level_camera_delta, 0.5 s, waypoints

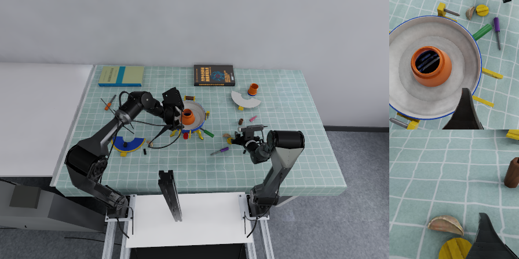R 252 923 543, -17 54 82, 99 7 16, 35. L -54 728 491, 53 83 17, 28 2 -96, 58. Camera 968, 1 85 52, 100 -2 0

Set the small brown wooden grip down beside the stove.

R518502515507507495501 L500500500
